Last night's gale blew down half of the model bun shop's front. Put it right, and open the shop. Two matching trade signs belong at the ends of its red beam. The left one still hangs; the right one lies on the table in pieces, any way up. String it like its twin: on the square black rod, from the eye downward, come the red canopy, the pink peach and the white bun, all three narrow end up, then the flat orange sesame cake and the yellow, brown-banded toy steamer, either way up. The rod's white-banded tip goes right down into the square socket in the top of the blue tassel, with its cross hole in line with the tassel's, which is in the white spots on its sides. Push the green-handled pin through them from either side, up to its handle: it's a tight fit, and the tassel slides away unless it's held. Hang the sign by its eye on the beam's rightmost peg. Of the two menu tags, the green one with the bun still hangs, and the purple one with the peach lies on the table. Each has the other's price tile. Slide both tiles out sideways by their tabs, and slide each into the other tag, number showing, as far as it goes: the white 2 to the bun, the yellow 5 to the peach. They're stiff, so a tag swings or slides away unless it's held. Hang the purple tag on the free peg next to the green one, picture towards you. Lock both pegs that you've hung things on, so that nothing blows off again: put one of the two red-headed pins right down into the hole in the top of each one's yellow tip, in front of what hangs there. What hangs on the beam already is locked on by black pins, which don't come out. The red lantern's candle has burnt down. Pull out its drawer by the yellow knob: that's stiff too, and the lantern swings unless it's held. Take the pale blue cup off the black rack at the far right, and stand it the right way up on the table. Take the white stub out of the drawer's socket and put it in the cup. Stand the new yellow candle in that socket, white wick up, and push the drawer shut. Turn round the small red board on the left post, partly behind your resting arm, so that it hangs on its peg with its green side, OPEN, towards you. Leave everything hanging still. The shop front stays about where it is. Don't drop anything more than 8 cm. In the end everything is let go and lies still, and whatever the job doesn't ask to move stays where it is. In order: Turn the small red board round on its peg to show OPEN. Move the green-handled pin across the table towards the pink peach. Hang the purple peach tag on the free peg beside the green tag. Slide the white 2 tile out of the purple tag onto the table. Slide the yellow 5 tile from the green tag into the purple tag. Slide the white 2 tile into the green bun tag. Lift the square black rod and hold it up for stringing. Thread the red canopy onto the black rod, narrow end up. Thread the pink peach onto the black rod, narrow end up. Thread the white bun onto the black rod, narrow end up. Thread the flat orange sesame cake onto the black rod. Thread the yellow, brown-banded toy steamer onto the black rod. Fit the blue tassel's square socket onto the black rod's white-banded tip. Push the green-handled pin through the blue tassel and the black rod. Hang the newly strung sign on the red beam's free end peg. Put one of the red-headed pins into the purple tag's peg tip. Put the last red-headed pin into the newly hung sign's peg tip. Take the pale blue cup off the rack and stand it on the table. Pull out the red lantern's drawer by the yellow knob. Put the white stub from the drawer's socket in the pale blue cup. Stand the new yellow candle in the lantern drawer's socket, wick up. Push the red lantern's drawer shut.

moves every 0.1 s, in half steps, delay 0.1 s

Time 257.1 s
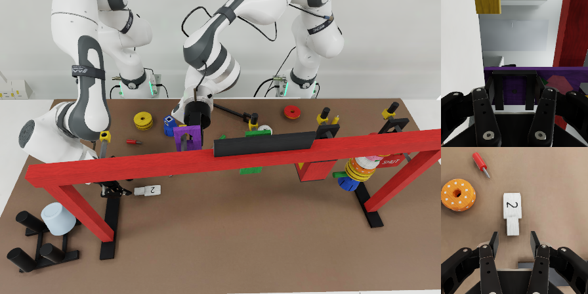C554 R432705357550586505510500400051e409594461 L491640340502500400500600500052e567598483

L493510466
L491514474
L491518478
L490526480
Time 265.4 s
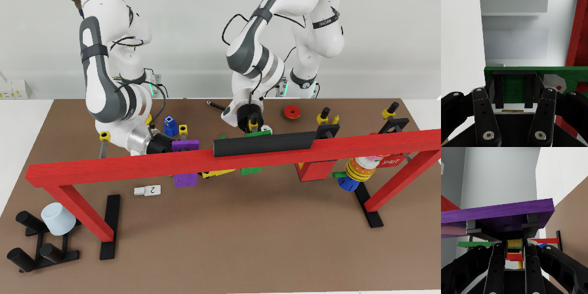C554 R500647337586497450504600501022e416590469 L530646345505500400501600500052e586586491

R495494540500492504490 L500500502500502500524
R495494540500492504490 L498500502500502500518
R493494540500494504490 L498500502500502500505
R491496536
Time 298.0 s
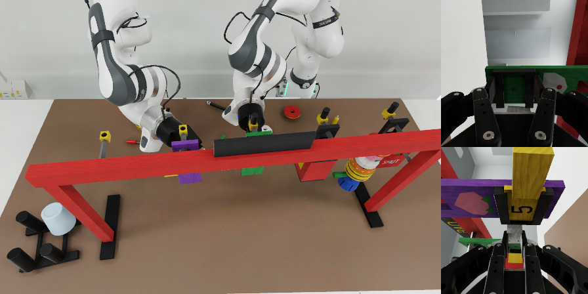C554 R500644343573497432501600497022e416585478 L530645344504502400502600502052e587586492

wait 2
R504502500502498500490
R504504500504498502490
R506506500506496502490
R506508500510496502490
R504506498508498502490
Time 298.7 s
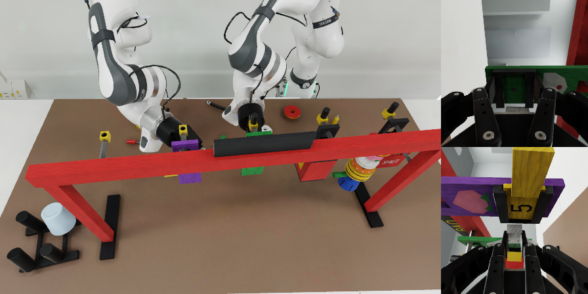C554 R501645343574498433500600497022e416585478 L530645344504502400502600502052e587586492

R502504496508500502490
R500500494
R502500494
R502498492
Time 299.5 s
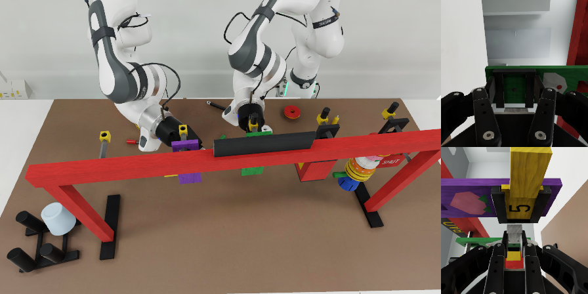C554 R501645343575501434499600501022e416585479 L530645344504502400502600502052e586586492

R504504498
R502504498
R502504496
R502504496
R500504498
R500504498
R498504496
R498506496
R498506496
R498506496
R498506496
R498506496
R500504496
R502502496
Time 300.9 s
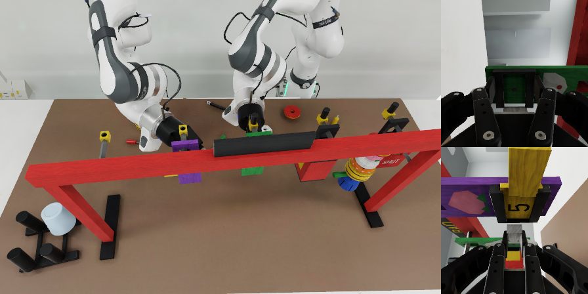C554 R501645343575502434499600501022e416585478 L530645344504502400502600502052e586586492

R506500498
R510498498
R512496500
R516496500
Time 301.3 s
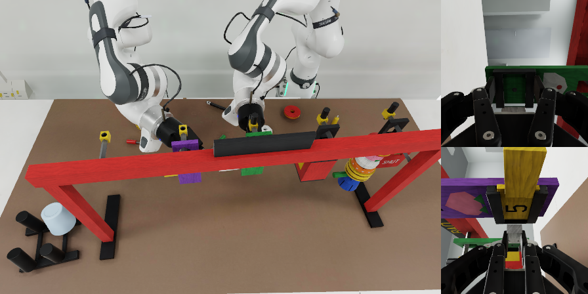C554 R501646343575502434499600501022e416585478 L530645344504502400502600502052e586586492

R518498502
R520498502
R518498500
R516498500
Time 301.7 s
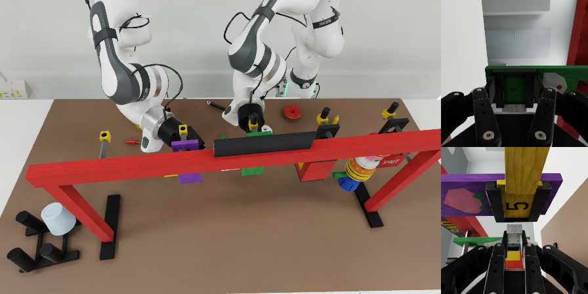C554 R503645343575502434499600501022e417586478 L530645344504502400502600502052e586586492

R512500500
R510500500
R510500500
R510498500
R508498500
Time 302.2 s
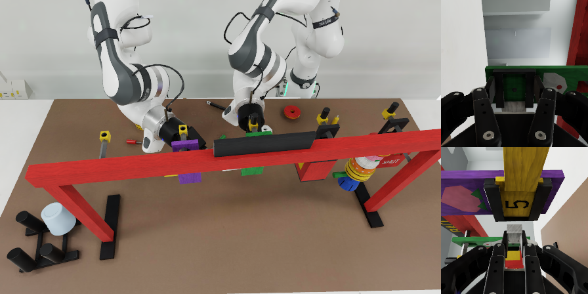C554 R503646343575502434499600501022e417586477 L530645344504502400502600502052e586586492

R506498500
hold
hold
R496500496
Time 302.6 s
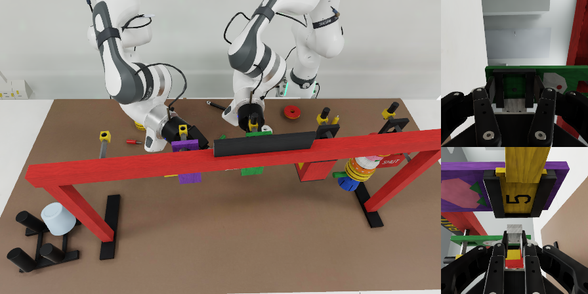C554 R505645343575502434499600502022e417586477 L530645344504502400502600502052e586586492

R496500498
R496500498
R496500498
R496500498
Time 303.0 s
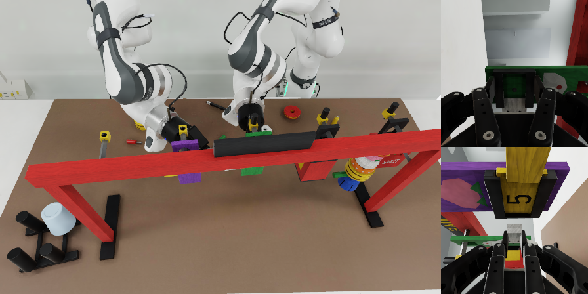C554 R505645343575502434499600501022e417586477 L530645344504502400502600502052e586586492

R496500498
R496500498
R502500500
R506500500
R512500500
R516500502
R520500502
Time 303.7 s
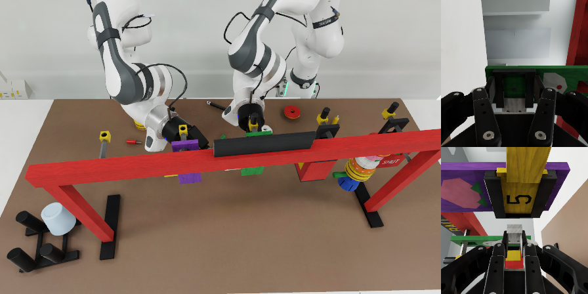C554 R505645343575501433499600501022e417586477 L530645344504502400502600502052e586586492

R524500503
R526500503
R526500503
R526500505
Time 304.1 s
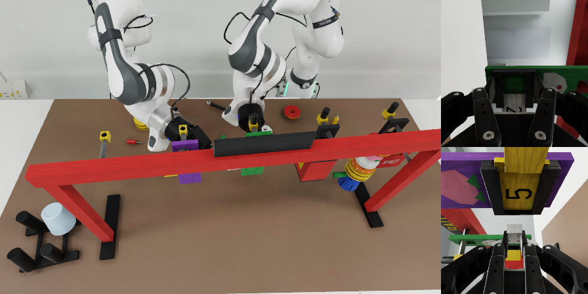C554 R507645344574501433499600501022e418586477 L530645344504502400502600502052e586586492

R526498505
R528498505
R532498507
R534498507 L496500502
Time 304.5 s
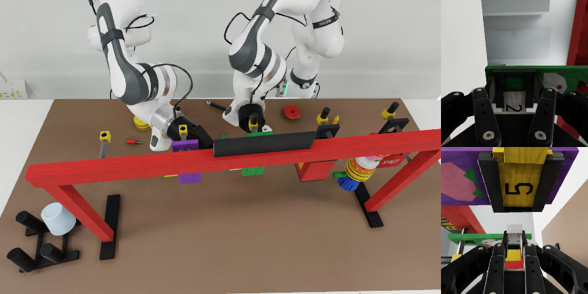C554 R508645344574501433499600501022e419586477 L530645344504502400502600502052e586586492

R532498505 L496500502
R534498505 L496500502
R536498505502498500490 L496500502
R538498507 L496500502
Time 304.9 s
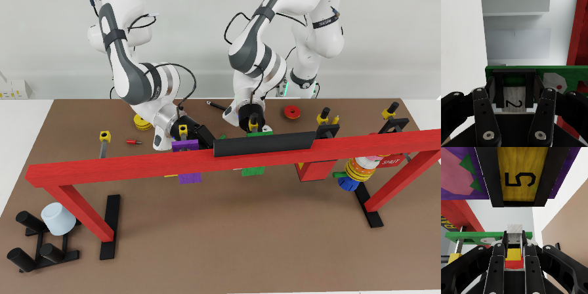C554 R510645344574502433499600501022e419587476 L530645344504502400502600502052e586586491

R536498507 L496500502
R532498507 L496500502
R530498505 L496500502
R524498505
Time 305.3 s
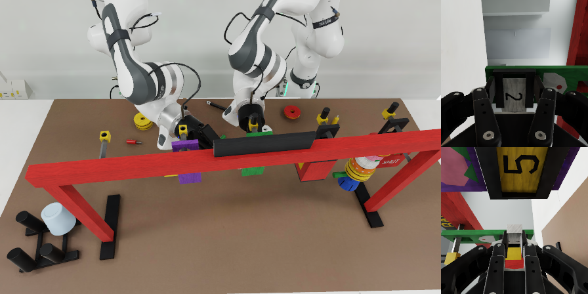C554 R513645344574502433499600502021e420587476 L530645344504502400502600502052e586586492

R520498504
R518498502
R516498502
R516498502
R514498502
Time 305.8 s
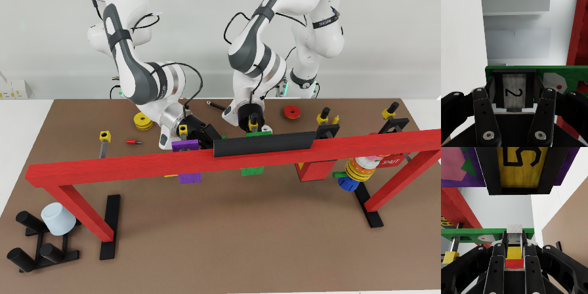C554 R515645345574502433499600502021e420587476 L530645344504502400502600502052e586586492

R510498502
R508498502
R508498502
R506498502
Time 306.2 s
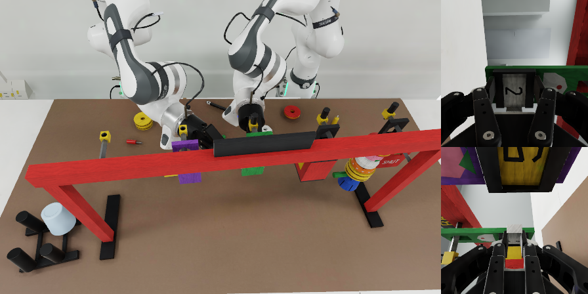C554 R515645344574502433499600502021e421587475 L530645344504502400502600502052e586586492

R506498502
R506498504 L496500502
R504498504 L496500502
R504498504 L496500502
R504498504 L496500502
R504498504 L496500502
R504498504 L496500502
R504498504 L496500502
R504498504 L496500502
R504498504500500498528 L496500502
R504498504500500498528 L496500502
R504498504498500498528 L496500502
R496500502498500500518
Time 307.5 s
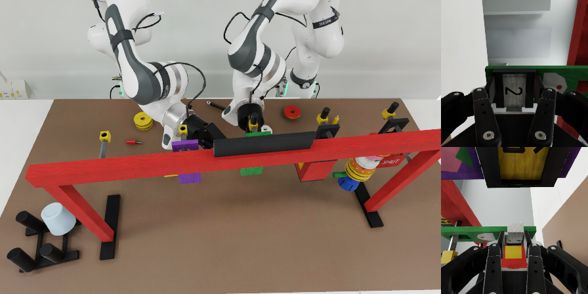C554 R518645346575502434499600502045e421588475 L528645345503502400501600502052e586586492

R482502496 L512500496
R478502493 L512502496
R480502494 L512502496500498498524
R484502498 L512502496500498498524
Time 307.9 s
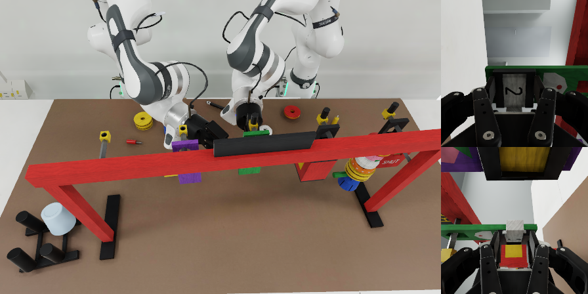C554 R517645345575502433499600501050e421588475 L528645345503502400501600502052e586586492

R490502502 L512502496500498498524
R496502506 L512502496500498498518
R492502510 L514500504500498498505
R486500512502500502500 L514498510
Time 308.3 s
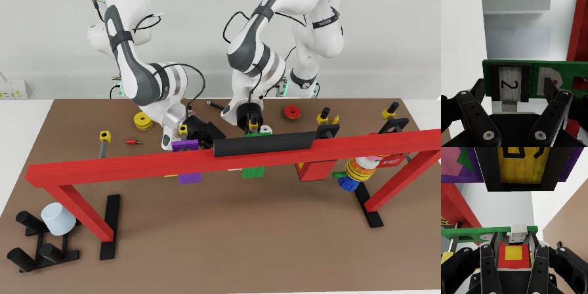C554 R516645344574502433499600501050e421588475 L529645345503502400502600502076e586586492

R473498521 L509500530500498502500
R461494533 L507500550502498504500
R453490547 L506508580510496518500
R447484557 L503514608517494532500
